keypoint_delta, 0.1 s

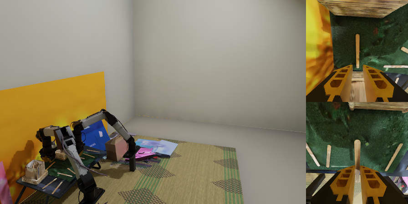R -566 778 1396, -9 99 8, 24 -5 97, 8. L -749 771 1318, -9 99 12, 98 11 -16, 21. Camera 855, 0 25 97, 100 0 0

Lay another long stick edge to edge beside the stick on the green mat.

R494495473496500503496501494 L501496499492498503501498501
